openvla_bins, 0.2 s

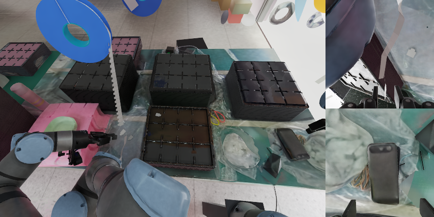R 673 98 589, 5 53 84, -100 9 0, 87. L -237 134 647, 73 5 68, -67 -14 73, 27. Camera 764, -5 -54 -84

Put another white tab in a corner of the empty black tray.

128 128 128 128 128 128 255 129 128 130 129 131 128 80
